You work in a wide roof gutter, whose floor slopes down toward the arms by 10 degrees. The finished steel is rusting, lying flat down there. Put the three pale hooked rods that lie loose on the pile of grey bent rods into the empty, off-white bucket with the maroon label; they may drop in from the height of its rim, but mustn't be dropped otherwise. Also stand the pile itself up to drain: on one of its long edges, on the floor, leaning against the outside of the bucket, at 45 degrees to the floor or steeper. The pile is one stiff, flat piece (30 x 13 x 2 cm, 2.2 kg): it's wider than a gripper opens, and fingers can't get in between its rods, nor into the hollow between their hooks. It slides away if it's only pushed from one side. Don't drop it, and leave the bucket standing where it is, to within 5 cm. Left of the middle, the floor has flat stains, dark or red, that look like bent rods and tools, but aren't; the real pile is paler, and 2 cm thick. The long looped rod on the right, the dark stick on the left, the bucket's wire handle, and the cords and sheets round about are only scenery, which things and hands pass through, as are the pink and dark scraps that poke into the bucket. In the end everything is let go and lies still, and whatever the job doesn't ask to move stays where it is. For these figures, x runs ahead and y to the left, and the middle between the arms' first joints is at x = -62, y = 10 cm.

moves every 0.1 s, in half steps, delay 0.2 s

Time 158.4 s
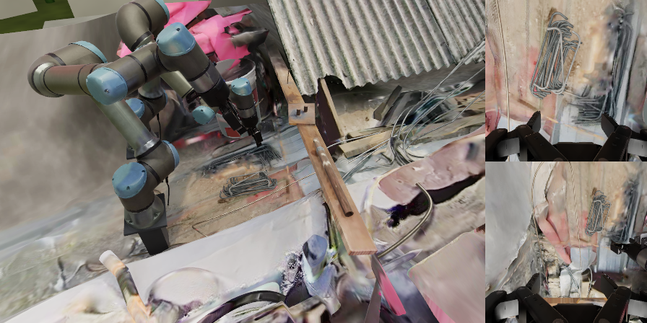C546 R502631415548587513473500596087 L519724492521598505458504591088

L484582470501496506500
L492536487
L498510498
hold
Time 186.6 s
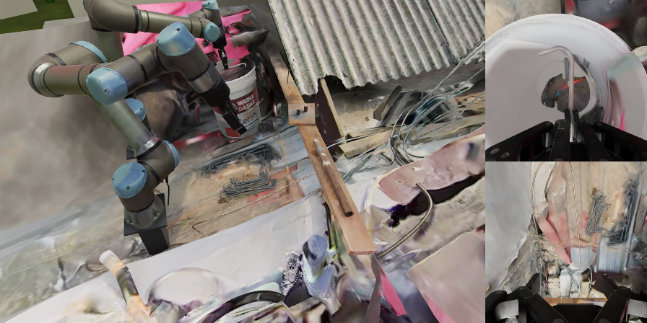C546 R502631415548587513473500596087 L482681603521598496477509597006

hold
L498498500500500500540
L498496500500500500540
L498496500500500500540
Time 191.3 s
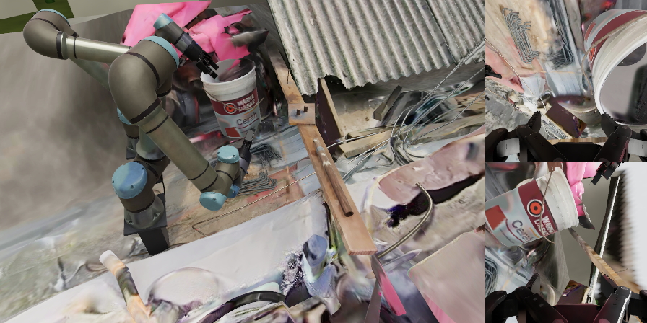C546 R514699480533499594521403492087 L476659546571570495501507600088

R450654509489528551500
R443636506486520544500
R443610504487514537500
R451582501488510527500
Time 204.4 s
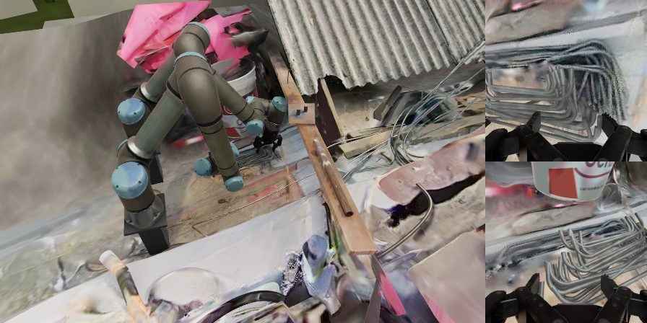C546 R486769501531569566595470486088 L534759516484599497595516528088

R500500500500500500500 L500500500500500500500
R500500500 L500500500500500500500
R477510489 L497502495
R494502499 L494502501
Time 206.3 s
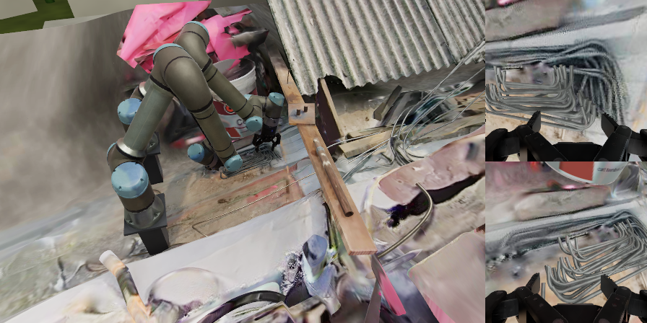C546 R483772501539581545592460493087 L533761519488598482595517525088

R498500500486502496500 L498504502492502497500
R498502500486502496500 L498504500492502499500
R498502500486502496500 L500506500492500499500
R496504499486502496500 L500506500490502499500
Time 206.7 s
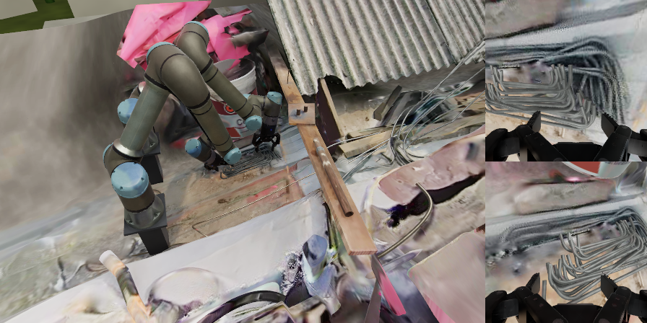C546 R482772501542583536590457495087 L533761519489597476596516523088

R496502497486502496500 L502504500490502497500
R496502497488502496500 L500502502492502497500
R498502500488502496500 L502502502492500497500
R498502500488502496500 L500504502492500497500
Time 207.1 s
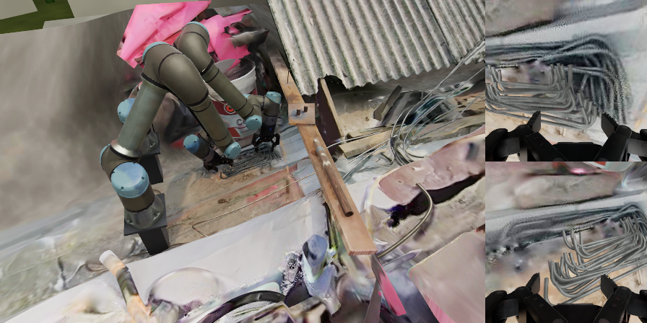C546 R481773501544585529589454498087 L533762519490595471596516521088

R498502500486502496500 L500504500492500497500
R496502497487502494500 L500504500492502497500
R498502500488502496500 L498504500492502499500
R498502500494500497500
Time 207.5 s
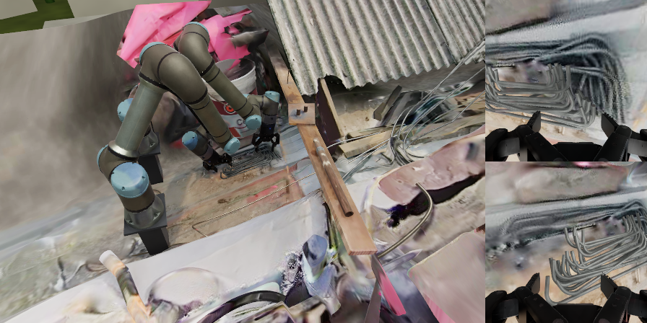C546 R481773500547586520588452501087 L534763519492594466597515520088

hold
hold
hold
hold
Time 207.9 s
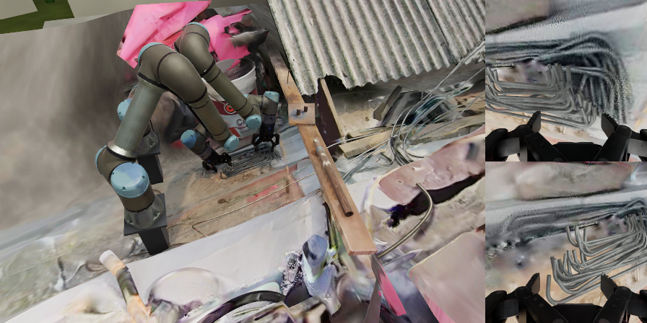C546 R480774500548586518587451502087 L533763519492593464597516519088

R506510499 L502510500
R510520497 L504522501
R508518497 L504520501
R506516499 L502518500
R508518503 L500518500
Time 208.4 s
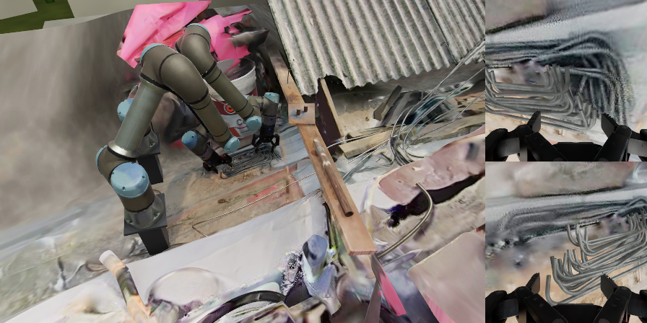C546 R481776500548586518587451502087 L534765519492593464597516519088

R508516503 L500516500
R508510503 L496510499
R508504501 L496508499
R512504504 L490508497
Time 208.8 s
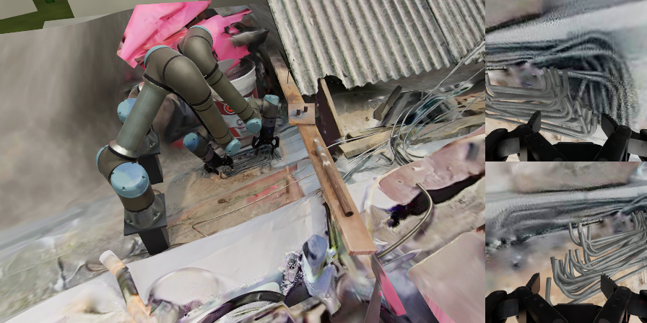C546 R482778500548586518587451502087 L534768519492593464597516519088

R514500504 L488506496
R514500504 L485502494
R512498504 L489498494
R510500503 L489500494
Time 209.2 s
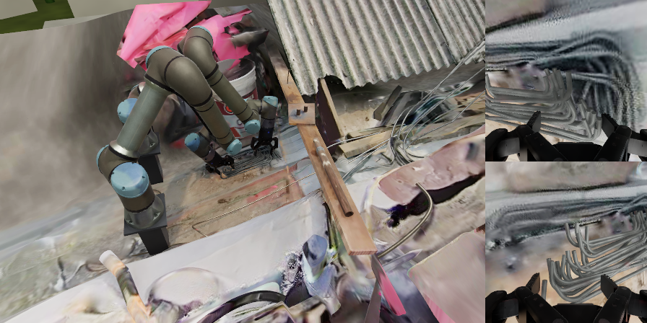C546 R484779501548586518587451502087 L532770519492593464597516519088

R514496504 L488500496
R514496504 L490500497
R514496504 L490500497
R513492506 L492498497
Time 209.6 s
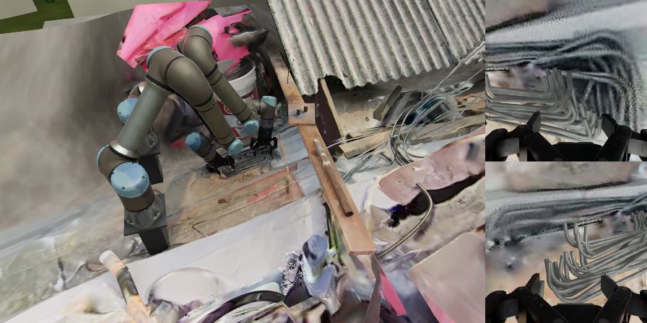C546 R484779501547587518588452503088 L531770519493593464597515519088

R513488506 L490494497
R511482506 L490488497
R511476506 L491484495
R509474505 L489484494
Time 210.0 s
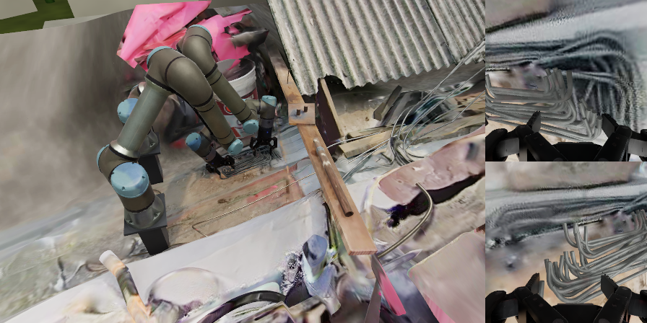C546 R484779501547587517588452503088 L531769519493593464597515519088

R510474503 L489484494
R510474503 L488484496
R512474504 L490482497
R511480506 L490490497
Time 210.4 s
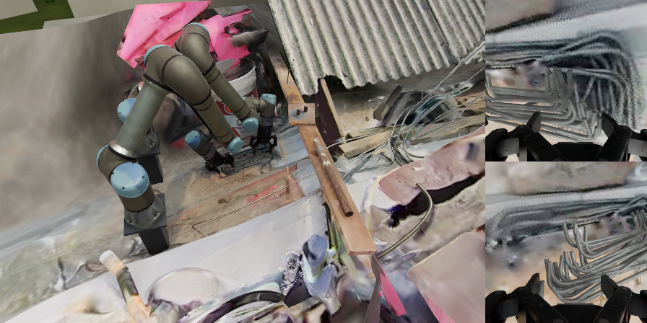C546 R483776500547587518588452503088 L531766518493593464597515519088

R513486506 L492496497
R511490506 L492502497
R513490506 L492500497
R513492506 L492500497
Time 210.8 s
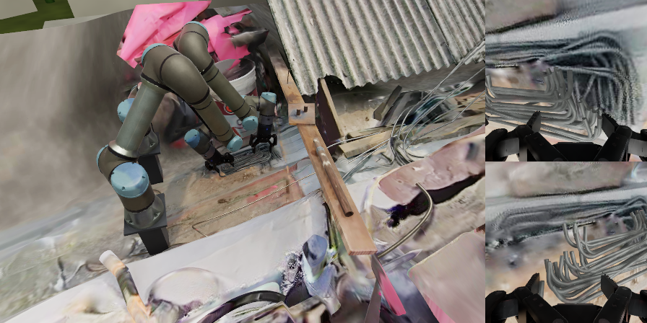C546 R483774500547587517588452503088 L530764518493593464597515519088

R513492506 L492500497
R513492506 L492500497
R513492506 L492500497
R513492506 L492500497
R513492506 L492500497
R513492506 L492500497
R513492506 L492500497
R513492506 L492502497
R514490512506500499500 L494500503504498503500
R516488516510498499500 L495498509509496505500
R517486521514496500500 L494494515511494506500
R517486521514496500500 L494494515511496506500
R517486523514496500500 L494494515509496505500
R517488523514496500500 L494496513511496506500
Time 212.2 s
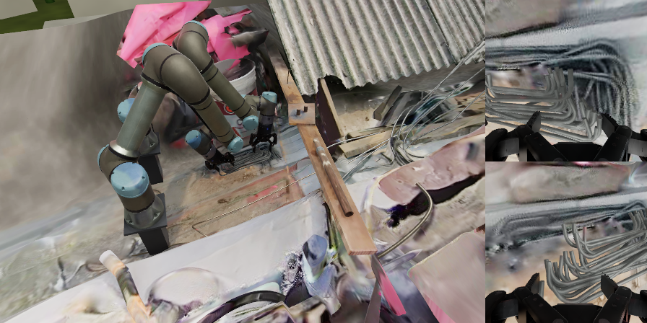C546 R483774502544587523589454503088 L530763521492595469596515522088

R519486521514496500500 L496494514511494506500
R519486521514496500500 L496494514511496506500
R519486521514498500500 L496494516511496508500
R517486521514498500500 L496494516511496506500
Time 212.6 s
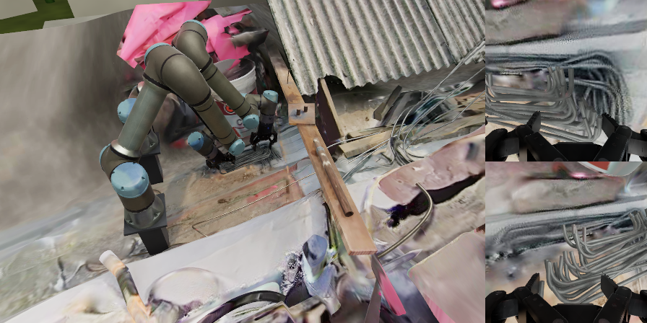C546 R484773505541586530590456502088 L531763524491597476595515526088

R519486521514498500500 L496494516511494506500
R517486521514496500500 L496494516511496506500
R517488521514496500500 L496494514511496508500
R519488521514496500500 L496494514511496506500
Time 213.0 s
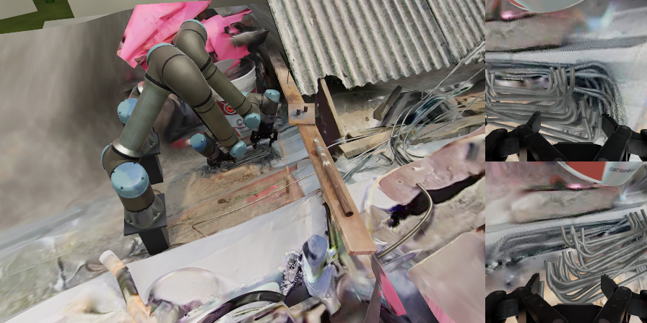C546 R484772508538584538591458500088 L531762527489598483594516530088

R500500500500500500500 L500500500500500500500
R500500500 L500500500500500500500
R483508490
R496504499 L494502503
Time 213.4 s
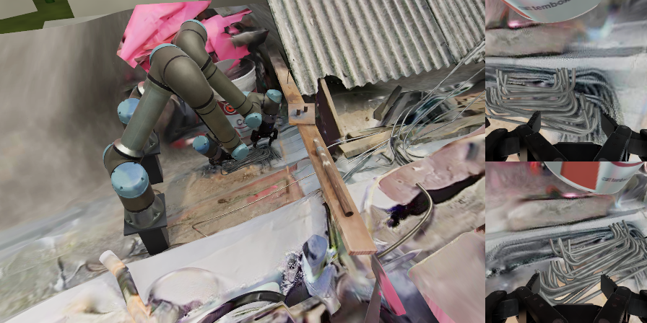C546 R485771510537583542591459500087 L531761529487598487593517532088

L500500500
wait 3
R491502495491500495500 L504502501494498497500
R483504490480500487500 L506506501487496494500
R479508489474500484500 L508510503483494494500
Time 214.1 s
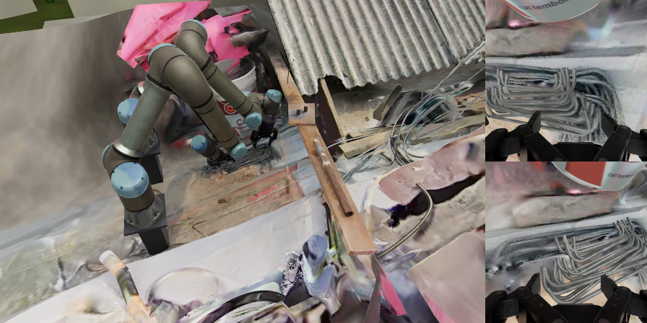C546 R484772509537584540591459500087 L531761529486598487593517532088

R483510492474500484500 L505514505485494494500
R493516495485502492500 L504518503490496497500
R500520500492500497500 L504522503
R506516501 L500520500
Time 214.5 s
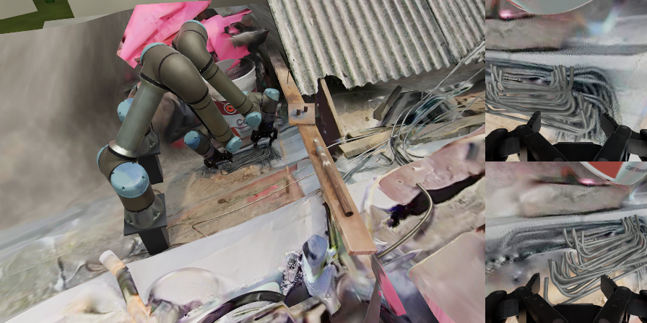C546 R481774507545585528587452507087 L532763530491597477593517534088

R506514503 L502516502
R508514501 L500514500
R508516503 L500516500
R510512503 L498514498
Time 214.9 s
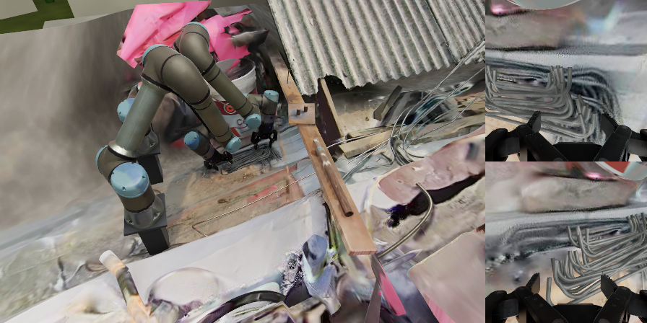C546 R481777507545585526587451508087 L532766530491597476592517534088

R509508505 L494512497
R511502506 L490506497
R512500504 L488504496
R510498503 L491502495
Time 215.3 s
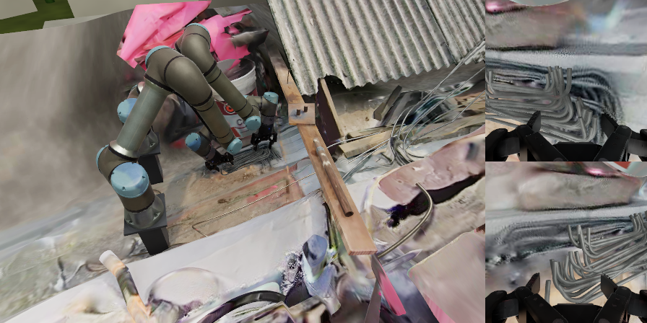C546 R483779508545585526587451508087 L532769530491597476592517534088

R510498503 L495498495
R508498503 L493500495
R508498503 L490500497
R510498503 L491500495
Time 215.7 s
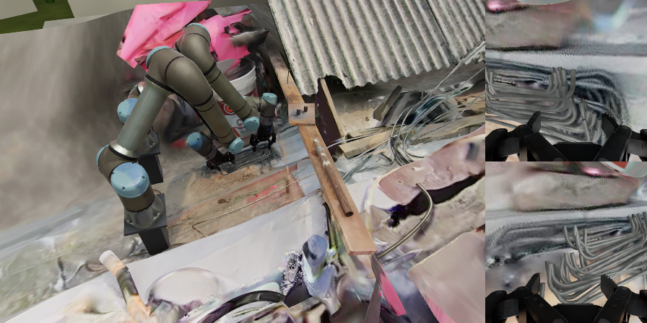C546 R484779508545585526587451508087 L530769529491597476592517534088

R512498504 L489500494
R514496504 L491500495
R514496504 L490500497
R514496504 L490502497
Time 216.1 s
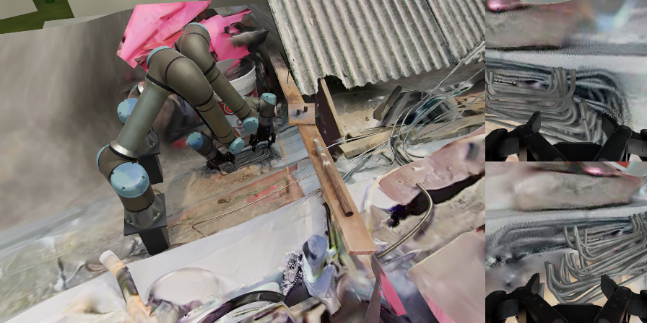C546 R484779508544586526588452509088 L530769529492597477593516534088

R514492504 L490498497
R514490504 L490496497
R512486504 L491494495
R513482506 L491492495
R513480506 L491490495
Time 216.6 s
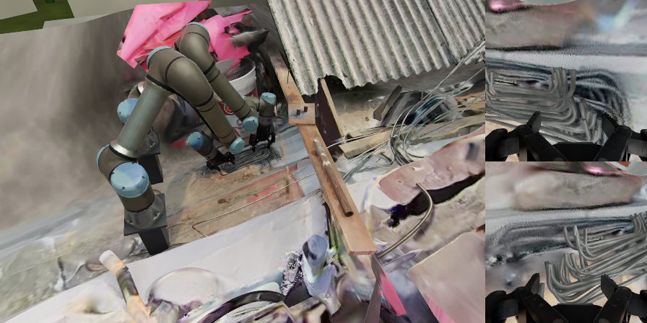C546 R484779508544586526588453509088 L530769529492597477593516534088

R511480506 L490490497
R513484506 L490494497
R513488506 L492498497
R513490506 L492500497
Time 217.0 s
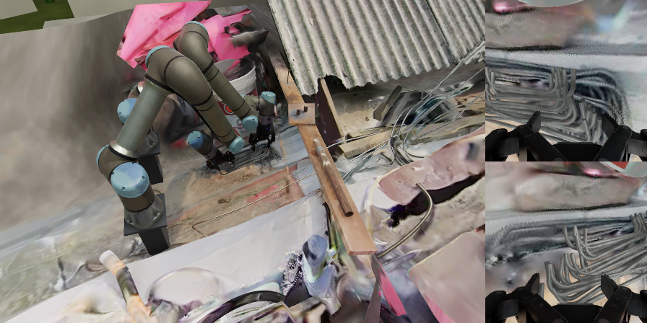C546 R483777508544586526588453509088 L529767529492597477593516534088

R513490506 L492502497
R513490506 L492502497
R513490506 L492500497
R513490506 L492500497
R513490506 L492502497
R513490508 L492500497
R513490508 L492500497
R513490508 L492500497
R515490506 L494500497
R515490506 L494500497
R515490508505502497500 L494500499
R515490508505500497500 L494500499502500502500
R515488510506500497500 L494498503504498503500
R514488512508498497500 L495496503505498505500
R514486514508500499500 L495496505505498505500
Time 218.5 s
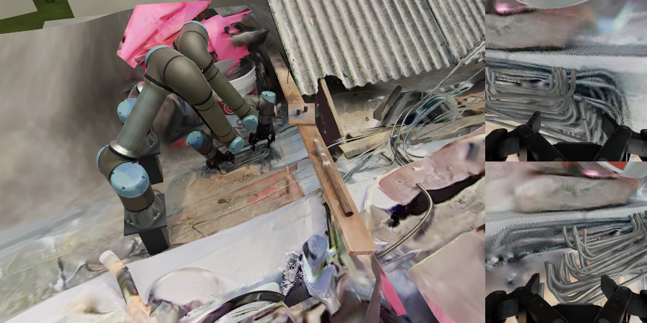C546 R483777508544586526588453508088 L529767529492597477593516534088

R514486512508500499500 L495496503505498505500
R514486512508500499500 L495496503506498503500
R516486512508498499500 L495494503506498503500
R516488512508498499500 L497494504505498505500
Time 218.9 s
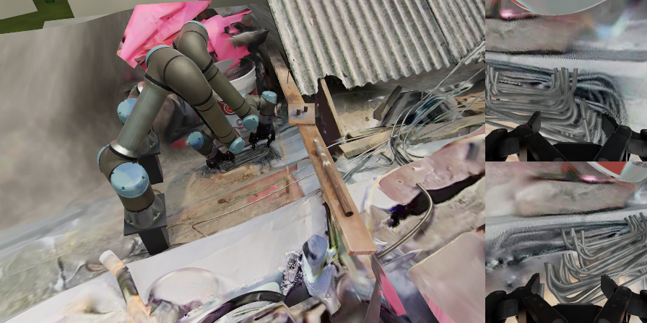C546 R483776509542586530588454508088 L529766530490598481592516536088

R514488512508498499500 L495496503503498505500
R516486512508500499500 L497496504503498505500
R514486512508498499500 L495498505506498503500
R515486510508498499500 L495496505505498505500
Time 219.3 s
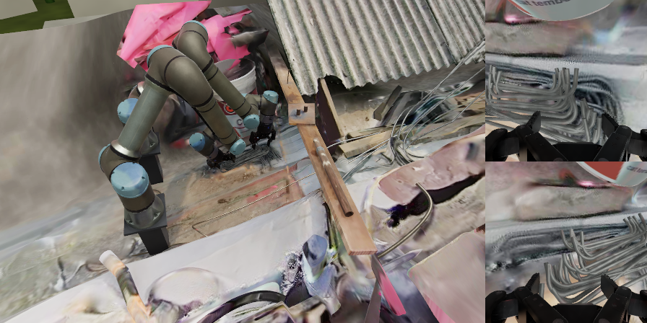C546 R484776510540585534589455507088 L529765531489598484591516538088

R514488512508498497500 L495494503506498503500
R514488512506500499500 L495494503503498505500
R514488512506500499500 L495496503506498503500
R515488508 L496498501
